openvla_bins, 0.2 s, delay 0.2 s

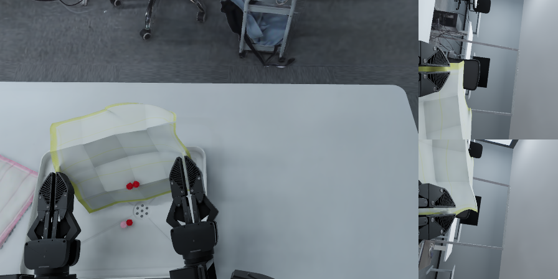R -41 43 648, -17 -96 21, 98 -19 -8, 10. L -285 75 662, -7 -95 30, 99 -10 -9, 9. Camera 784, 0 -47 -88

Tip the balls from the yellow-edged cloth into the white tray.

129 127 128 127 127 129 0 128 128 128 128 128 128 0
